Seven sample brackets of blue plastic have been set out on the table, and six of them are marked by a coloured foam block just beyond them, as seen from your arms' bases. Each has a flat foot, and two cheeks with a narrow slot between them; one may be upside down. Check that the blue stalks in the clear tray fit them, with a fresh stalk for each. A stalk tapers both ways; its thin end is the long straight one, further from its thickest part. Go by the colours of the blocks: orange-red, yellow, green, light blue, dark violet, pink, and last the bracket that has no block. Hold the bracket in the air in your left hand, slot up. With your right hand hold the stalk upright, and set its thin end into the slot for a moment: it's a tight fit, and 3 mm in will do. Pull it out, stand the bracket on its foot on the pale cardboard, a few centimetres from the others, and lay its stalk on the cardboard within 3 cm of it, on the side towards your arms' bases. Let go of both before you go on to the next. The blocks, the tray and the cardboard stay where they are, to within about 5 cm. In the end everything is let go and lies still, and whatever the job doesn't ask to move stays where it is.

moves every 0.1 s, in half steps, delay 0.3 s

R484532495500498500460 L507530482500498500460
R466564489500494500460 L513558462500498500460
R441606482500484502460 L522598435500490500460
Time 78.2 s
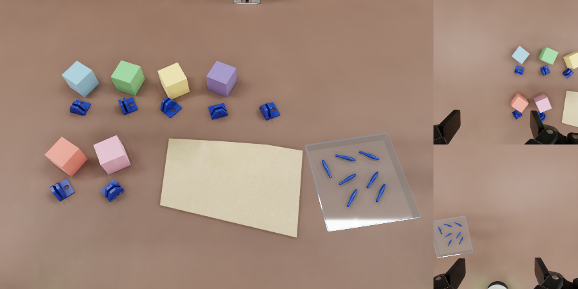C562 R651586373501600495600499499085e638545263 L376600395500600501600500502086e374546275

R421636471502476502460 L531624409502486500469
R410648457504466502472 L538636389504478500484
R410650445504458504483 L540640376504476500495
R412648439506454504500 L539640372504472498500
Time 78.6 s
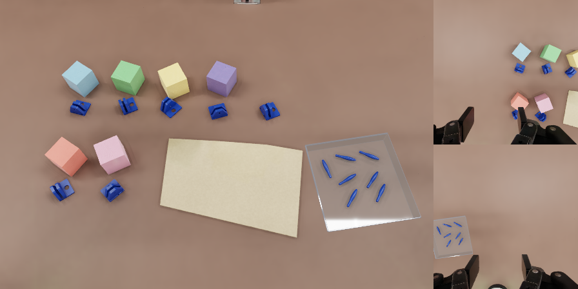C562 R645599375501600493600499505044e638545261 L378612391499600499600501505046e374545271

R416646441506450506500 L537638375504468498500
R416644445506448506500 L538638381506466496500
R416644447506446506500 L538638385506466498500
R414644451506444506500 L538636387506466498500
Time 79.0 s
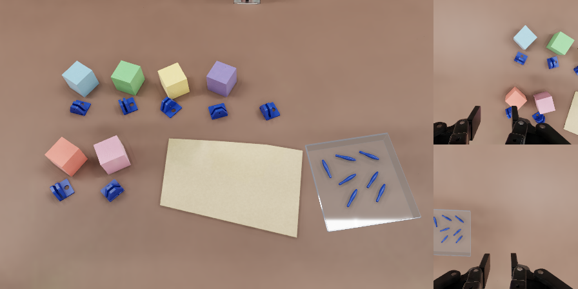C562 R632624371502600494596500526027e636544257 L383635376498600498598502518040e375544260

R414642453506444506500 L538634389506464498500
R414642455504444506500 L538632389506466498500
R415644461504444506500 L536632391506468498500
R413648467502448506500 L536630393504470498500
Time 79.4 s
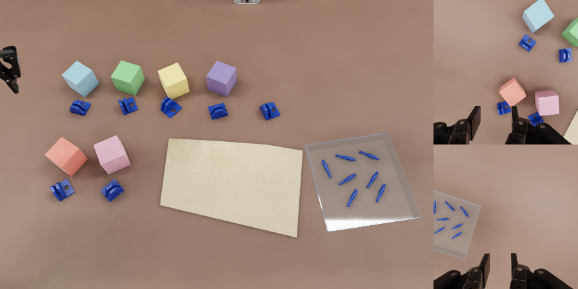C562 R619647365502600496585500552027e635544255 L388657361499600498594502535040e376544252

R413652473502450506500 L534628395504472498500
R411652475502454504500 L533612405504478498500
R409652477500456504500 L531600415504482498500
R413634479500464502500 L526576435504490498500
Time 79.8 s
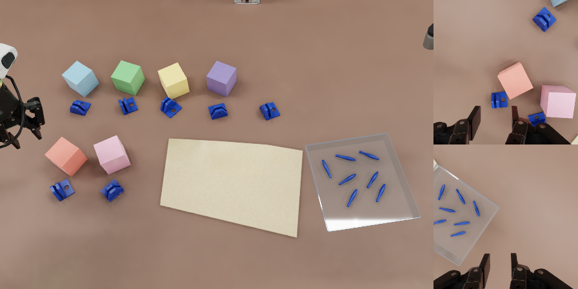C562 R607669360502600498568500573027e632545260 L393679345499600498587502549040e377544250

R421618481500470502500 L522560453502494498500
R438586488502480500500 L517534473
R454562494502486500500 L516518489
R474532499502492500500 L514506497
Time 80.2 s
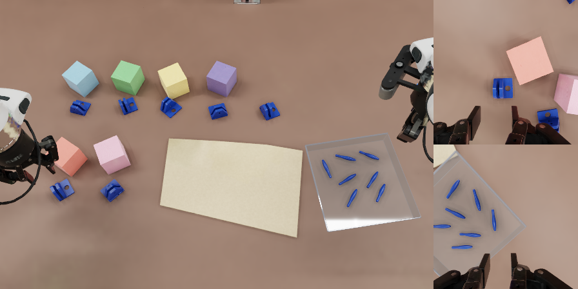C562 R594691355500600498553502585027e628548272 L396692334499600499584501554040e378544252

R486510505 L512502500
R492496510 L512500500
R492492510 L512500500
R494494508 L510500500
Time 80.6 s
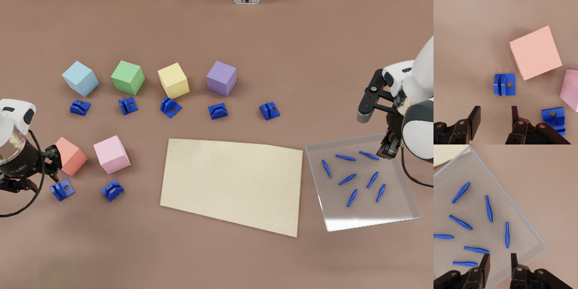C562 R589700353499600498548502588027e625551279 L396695332499600499584502555040e379544254

R496496506 L506500498
R496498502
hold
hold
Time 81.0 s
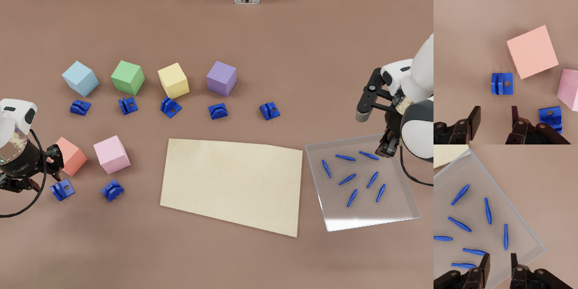C562 R588699354500600499547501588027e625551279 L397694332500600500583500555040e379544254

hold
hold
hold
R500520506 L500524500502498500500
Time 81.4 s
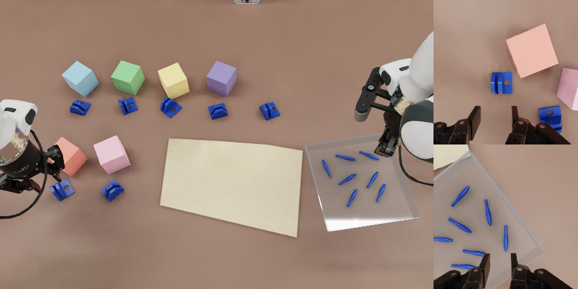C562 R588699355500600499548501588027e624551279 L397695332500600500583500555040e379544253

R496540512 L500548500
R497558516 L500570498500496500500
R495568518500502500500 L498580496
R497562518 L496572500496496500500
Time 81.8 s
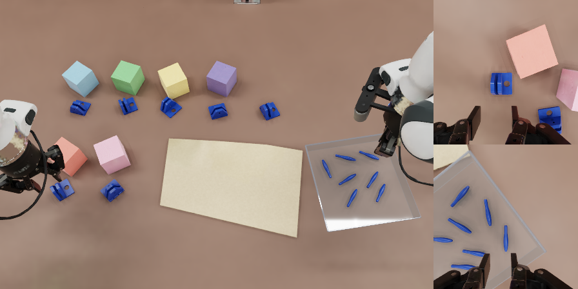C562 R588700355500600499548501588027e624552281 L398696333500600502583499556040e379544256

R501554516 L492564504
R503542514 L492552508
R502534512 L494542512
R502522508 L497526514
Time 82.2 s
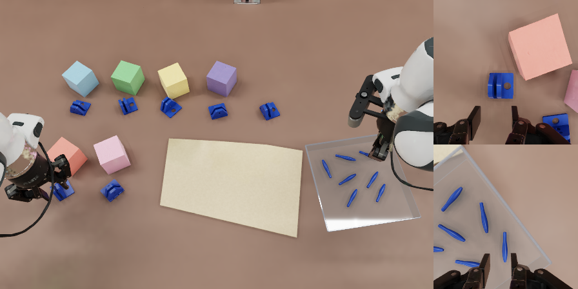C562 R586708356500600499548501588027e623555287 L398706331500600502581499558040e380545268

R502518508 L497522516
R502518506 L497520516
R504516506 L495516514
R504516504 L491518514
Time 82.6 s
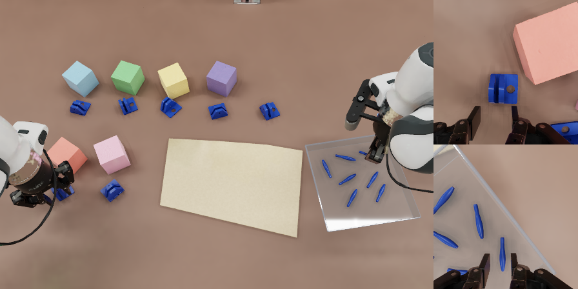C562 R586712357499600499548501587027e622558290 L398711330500600501581499558040e379547277

R506516504 L488518512
R506516504 L488516512
R506516504 L490512512
R506516504 L495508514
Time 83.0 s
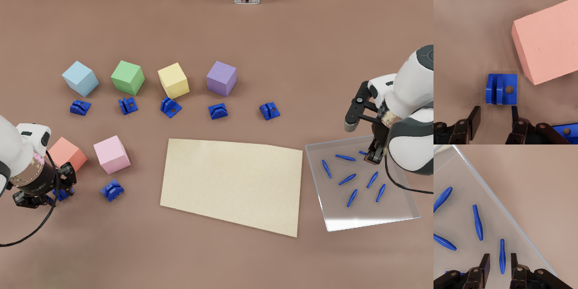C562 R586713356499600499548501588027e621559291 L398712330500600501581499558040e379547280

R506514502 L497506514
R504512504 L495504514
R504508504 L494504512
R504508504 L494506510
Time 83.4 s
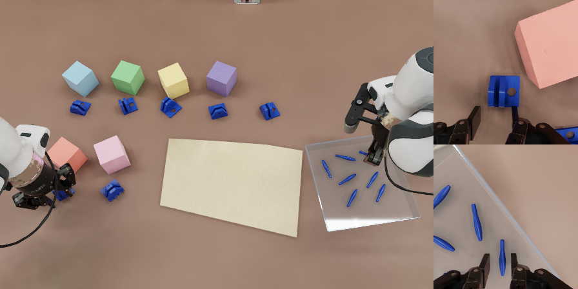C562 R587715356499600499548501587027e621559292 L397713330501600501581499559040e378548281

R504508504 L494506506
R504508504 L494504504
R504508504 L496502500
R504508502
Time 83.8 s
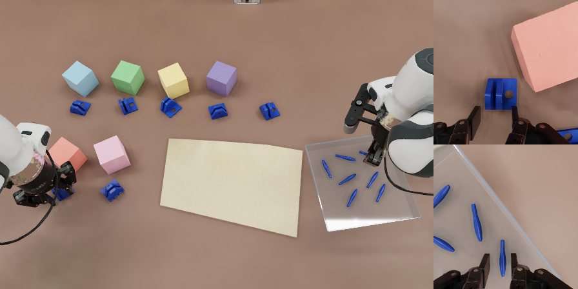C562 R586715356499600499548501587027e621559292 L397713332501600501582499558040e378548283

R504508502
R504508500
R504508500
R504508500
